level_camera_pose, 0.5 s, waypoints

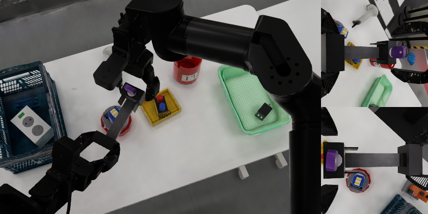R -73 869 383, -6 98 -19, -87 5 49, 83. L -147 897 247, 42 58 70, 87 -5 -48, 61. Camera 1166, 0 93 36, 100 0 0
R482717346494598481413505549083 L463724312542558570587495452061

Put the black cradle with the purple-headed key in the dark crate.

R482707348494598481413505549085 L463724312542558570587495452020
